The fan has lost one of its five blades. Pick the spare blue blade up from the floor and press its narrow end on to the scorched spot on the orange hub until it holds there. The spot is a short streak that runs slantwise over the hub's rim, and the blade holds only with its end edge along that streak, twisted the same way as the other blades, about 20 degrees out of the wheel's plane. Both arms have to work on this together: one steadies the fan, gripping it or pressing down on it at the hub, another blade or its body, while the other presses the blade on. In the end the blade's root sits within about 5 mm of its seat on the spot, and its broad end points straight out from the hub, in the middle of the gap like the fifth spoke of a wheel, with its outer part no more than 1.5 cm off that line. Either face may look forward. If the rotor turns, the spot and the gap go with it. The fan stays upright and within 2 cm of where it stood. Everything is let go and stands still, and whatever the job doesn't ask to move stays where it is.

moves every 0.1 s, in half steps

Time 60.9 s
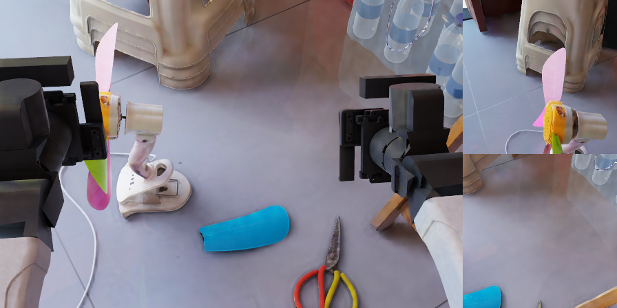C554 R552679376493566575600502508073 L445655374495541591600500505073

R497496505501494502500 L530494497501512504500
R494492508503486503500 L561490494504522507500
R491490511503482503500 L575486492505528509500
R490490516503478503500 L581482491505532511500
R488492516503476503500 L578482489505532511500
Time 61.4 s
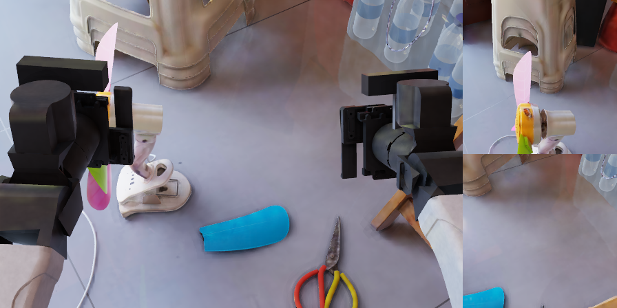C554 R552677377487564576599503514073 L457653373508539592600503491073

R486496517503476503500 L575484492505530511500
R486498517504472505500 L581490491504532513500
R484496517504470505500 L583496490503534516500
R486494517504474505500 L564498491500528515500
R482492518506472505500 L555516496495526518500
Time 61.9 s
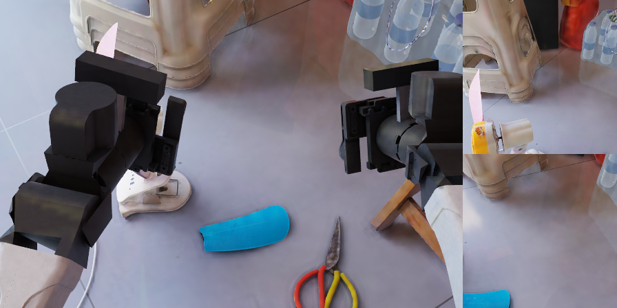C554 R550675380475561575596505527073 L474650371525536590595510469073

R482492518507470504500 L552536501486526523500
R483490520508466506500 L547572505476526530500
R483490522510466505500 L540596503465526538500
R482488522510464505500 L525610501460524541500
R479488521512464505500 L518612497458522542500
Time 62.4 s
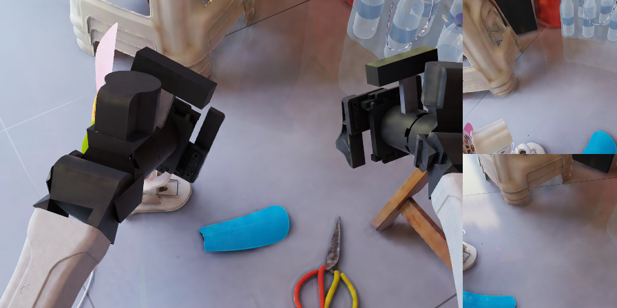C554 R548672383461556573590506543073 L483659373531551580586520454073

R479488521512462507500 L515610495458524542500
R480490518512464507500 L514608492458524542500
R480490518512464507500 L512606492458526542500
R480488518514464506500 L512606490458526540500
R482486518514464506500 L509604489458528540500
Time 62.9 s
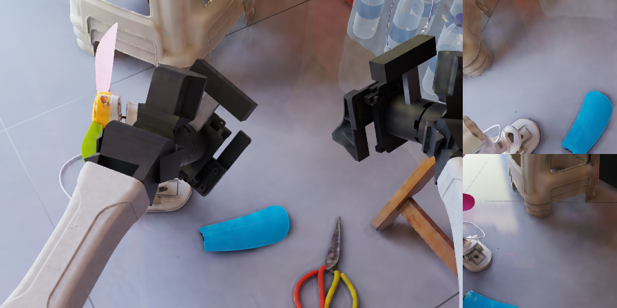C554 R546670386446548569580505560073 L487676375528573562573526437073

R482486518517464507500 L509602487458528540500
R484488517517466507500 L511602486457530538500
R484490515517466507500 L510600484457532538500
R487494512511474507500 L508600485457532538500
R490496507507482504500 L507600483456532536500
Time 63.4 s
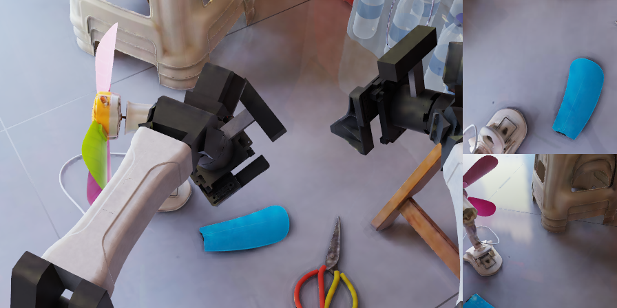C554 R544667389433540562569502573073 L492693376521589540555523420073

R493500504503490503500 L507600483458534535500
R497502503502492501500 L507598483458534533500
R497502505 L506592484459532531500
R499504504 L504582484462530528500
R501506504 L501572483466526525500
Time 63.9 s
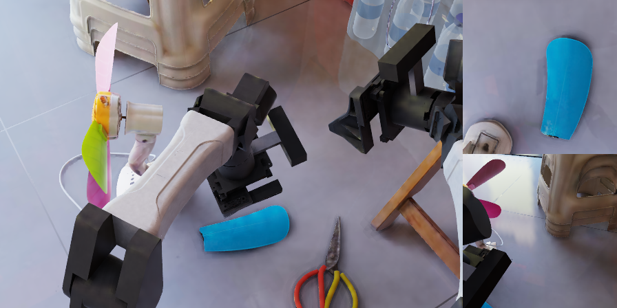C554 R543666389430539561566500575073 L495709376511598518537512408073

R501506502 L494548481474518518500
R500504500 L494540481477516515500
L495536483479514515500
L498538486481514514500
L498544486481514514500
